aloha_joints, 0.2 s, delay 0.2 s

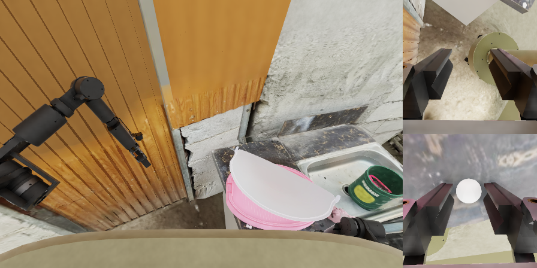R joints -100 66 91 -73 27 65 0, 310 -472 13, 0 0 -100, -14 -99 0, 33. L joints -137 -81 131 -68 -57 95 18, 550 231 377, -14 -37 -92, -80 -50 32, 41. Torso joints 433. Base. Camera 117 2 1018, 67 0 -74, 0 -100 0
[-2.392, -1.420, 2.287, -1.187, -1.000, 1.663, 0.322, 0.53, -1.752, 1.147, 1.581, -1.280, 0.464, 1.130, 0.000, 0.43, 0.433, 0.000, 0.000, 0.000]

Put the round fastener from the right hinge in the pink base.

[-2.392, -1.420, 2.287, -1.187, -1.000, 1.663, 0.322, 0.56, -1.757, 1.147, 1.582, -1.289, 0.464, 1.130, 0.000, 0.30, 0.433, 0.000, 0.000, 0.001]
